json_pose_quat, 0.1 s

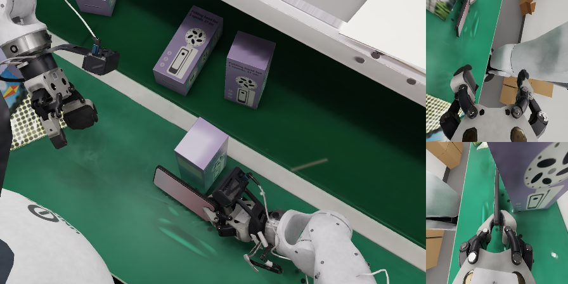R 289 -98 62, -15 86 -48, 93 -4 -36, 9. L 250 146 233, -43 -74 -52, -58 -22 78, 90. Camera 162 -191 963, 27 17 -95, 53 -85 0
{"right": {"position": [0.289, -0.098, 0.062], "rotation": [0.449, -0.682, -0.525, -0.237], "gripper": 0.009}, "left": {"position": [0.250, 0.146, 0.233], "rotation": [0.487, 0.781, -0.389, -0.030], "gripper": 0.090}}

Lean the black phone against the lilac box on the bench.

{"right": {"position": [0.302, -0.099, 0.048], "rotation": [0.448, -0.683, -0.525, -0.238], "gripper": 0.000}, "left": {"rotation": [0.486, 0.782, -0.389, -0.031]}}
